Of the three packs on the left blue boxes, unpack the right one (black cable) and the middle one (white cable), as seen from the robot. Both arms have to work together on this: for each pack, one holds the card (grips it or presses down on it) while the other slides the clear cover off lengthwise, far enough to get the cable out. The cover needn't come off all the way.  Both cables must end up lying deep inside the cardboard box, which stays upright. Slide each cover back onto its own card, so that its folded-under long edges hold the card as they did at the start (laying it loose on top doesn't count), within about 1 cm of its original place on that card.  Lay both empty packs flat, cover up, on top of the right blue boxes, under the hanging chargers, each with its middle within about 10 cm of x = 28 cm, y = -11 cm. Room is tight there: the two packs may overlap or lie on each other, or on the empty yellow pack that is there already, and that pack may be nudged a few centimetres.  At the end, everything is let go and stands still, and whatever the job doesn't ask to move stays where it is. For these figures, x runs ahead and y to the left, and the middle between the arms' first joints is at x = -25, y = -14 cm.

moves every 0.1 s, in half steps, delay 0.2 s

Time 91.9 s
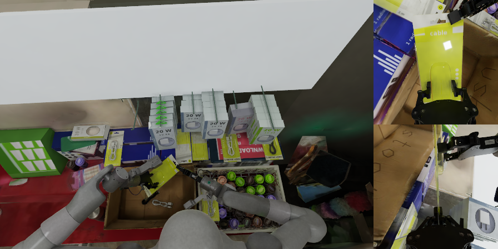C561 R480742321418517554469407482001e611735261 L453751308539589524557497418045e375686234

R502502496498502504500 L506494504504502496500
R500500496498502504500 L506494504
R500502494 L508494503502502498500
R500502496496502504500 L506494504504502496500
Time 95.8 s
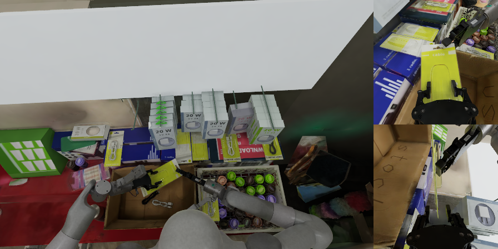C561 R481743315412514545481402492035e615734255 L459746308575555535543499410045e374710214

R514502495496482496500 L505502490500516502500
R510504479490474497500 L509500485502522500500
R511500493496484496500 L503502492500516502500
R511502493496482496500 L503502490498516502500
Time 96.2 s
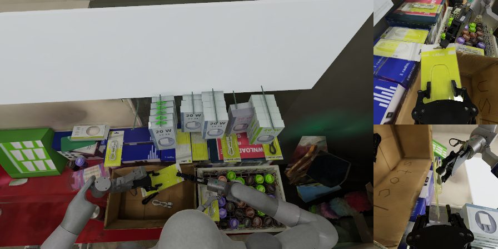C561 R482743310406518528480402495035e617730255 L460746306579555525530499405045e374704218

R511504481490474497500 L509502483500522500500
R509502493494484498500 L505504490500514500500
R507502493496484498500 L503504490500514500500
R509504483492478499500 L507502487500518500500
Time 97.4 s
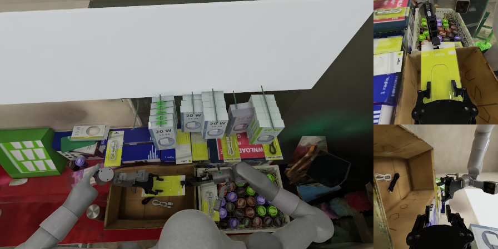C561 R487745300403520485480402500035e615728262 L463748299583556498498500400045e375689233

R504504494498490500500 L504502494500508500500
R504504494496490500500 L504500494500508500500
R504504494496492500500 L504500496500508500500
R502504498498494500500 L504498498500506500500
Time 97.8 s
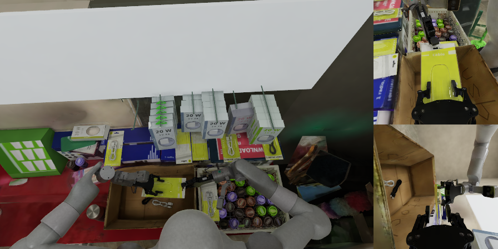C561 R488745297405520476479402502035e613728264 L464749298583556493492499400045e375686236

R502506496498494500500 L504500498500506500500
R502504496496494500500 L504500498
R502504496496494500500e497490510 L504500496502506500500e500506506
R502504496498494500500e497488512 L504498496502506500500
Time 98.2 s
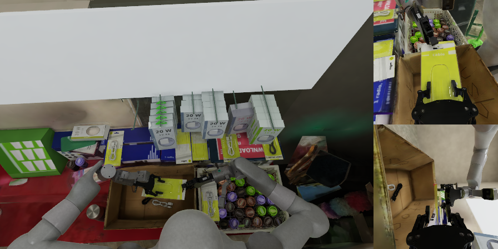C561 R488746296406519471480402502035e612729266 L464749297582556490488499401045e376685238

R504506496500494498500 L502498498500506500500
R504504496498494498500 L502500498
R502504496496494500500 L504500498500506500500
R502504496498494500500 L504500496502506500500
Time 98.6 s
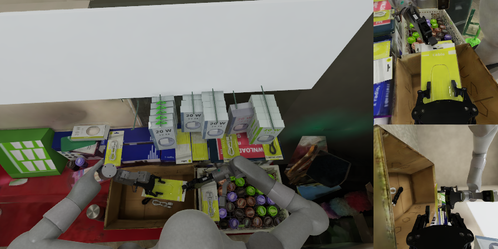C561 R488746295407518468480402503035e612727268 L464749296582556487485499401045e376685239

R502504496498494500500 L504500496500506500500
R504504496498494500500 L504500496
R502506496498494500500 L504500498500506500500
R502504498
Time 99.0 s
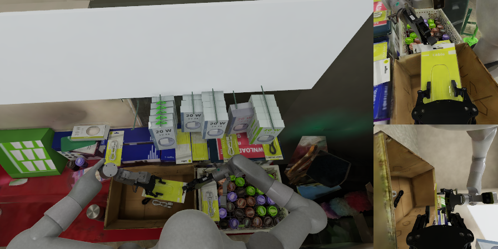C561 R489746294409517463480402504035e610728269 L465750296581556484481499402045e377685241

Re500490506 Le498508500
Re502488506 Le496510496
R500504504
R500504504
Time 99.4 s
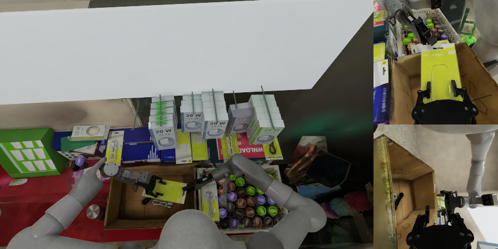C561 R489746293410517460480402504035e610727270 L465750296581556482479499402045e377685242

hold
hold
hold
hold
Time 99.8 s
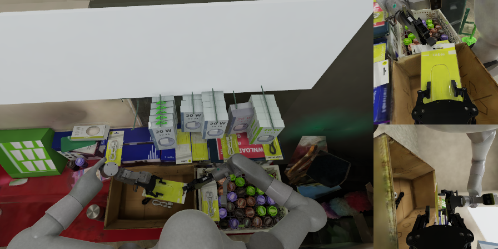C561 R489747294410517461480402504035e610727270 L465750296581556483479499402045e377685242

hold
hold
R500500500500500500465
R500500500500500500465
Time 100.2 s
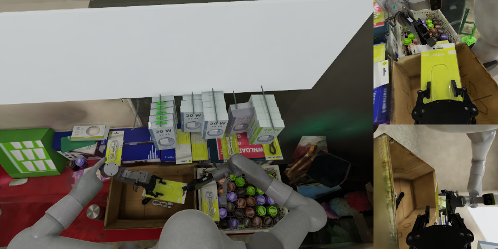C561 R489747293410517461480402504035e610727270 L465750296581556482479500402045e377685242

R500500500500500500477
hold
hold
hold
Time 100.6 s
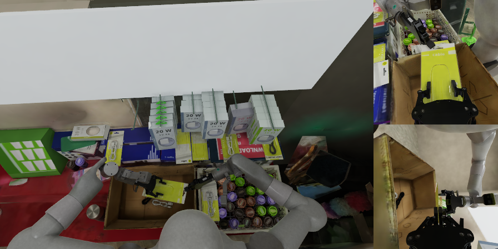C561 R489747293410517461480402504001e610726270 L465750296581556482479500402045e377685242

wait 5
R512472501500500504500 L508470501502500504500
R524446502501500508500 L518442503503500508500
R518458501502500506500 L514454503
R506484500 L504484502
hold
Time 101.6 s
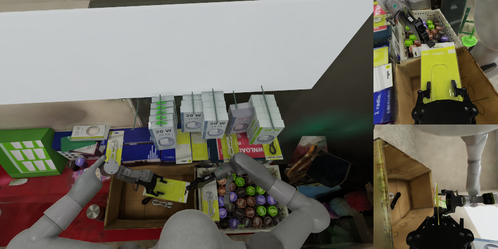C561 R492742294409514461483402504001e612725269 L467743296579558483480499402045e377684241

hold
hold
L500496500500500500526
L500494500500500500526
L498482500500500500519
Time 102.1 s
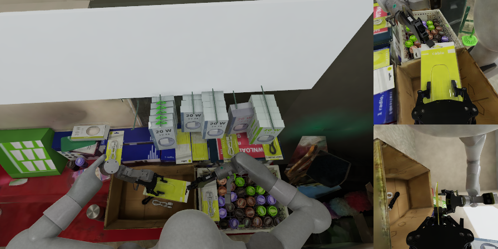C561 R492741294409514461483402504001e612724269 L467742296579559483479500402048e377683241

L496470500
L464454505502484496500
L435444509501468492500
L423438510503462488500
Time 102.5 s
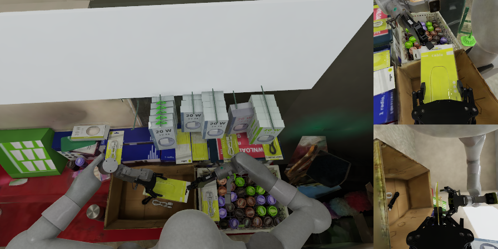C561 R492740294409514461483402503001e612724269 L465738295579559484481499402070e377685238

L425438510503462488500
L425436510503462486500
L422434508505462486500
L454458508503476492500
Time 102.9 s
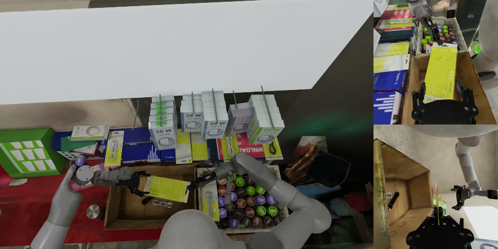C561 R492740294409514461483402503001e612724269 L450727297584554504506499400070e373701220

L480490502500490498500
hold
hold
hold
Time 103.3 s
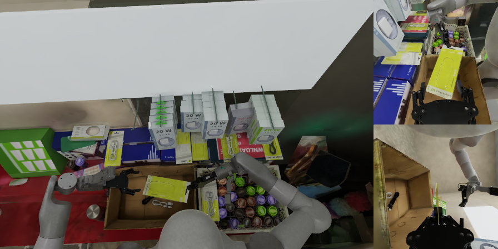C561 R492740294409514461483402503001e612724269 L442721298585550517519500402070e375709212

hold
R498500500e500500500
R490502505500504500500e500500500
R481502512498508500500e498502502
R471502514498512500500e496502504
R463502519498516500500e495502506
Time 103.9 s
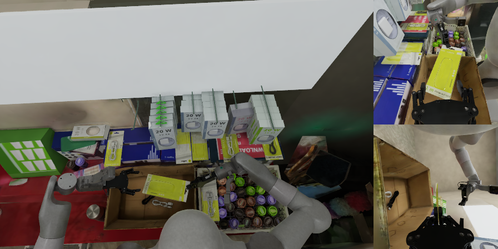C561 R491740295408514463483402504001e612724269 L442721298585550517519500402070e375710212

R458502522498518500500e493504507
R454502526498520500500e491504509
R450502530498524500500e491504511
R450502532500526500500e489504511
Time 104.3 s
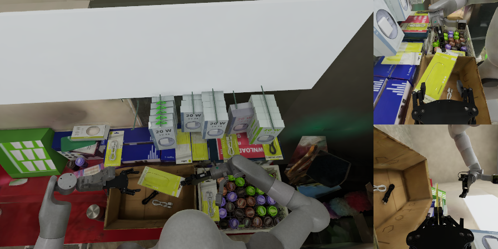C561 R483741300404514475484402507001e611724270 L442721298585550517519500402070e375710212

R453502534500526500500e489506511
R455502536498528502500e487506513
R457502536498530502500e487504513
R463504535500532500500e487504513
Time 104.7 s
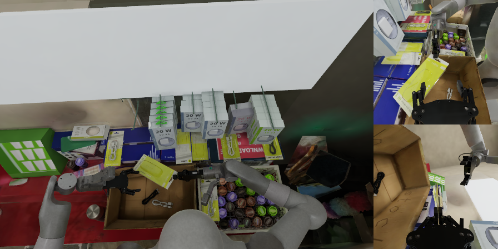C561 R474741308401514495486402511001e609725272 L442721298585550517519500402070e375710212

R467502535500532500500e485504513
R475500534500532500500e485506513
R481500532500532500500e485506513
R488500529500530500500e485504513
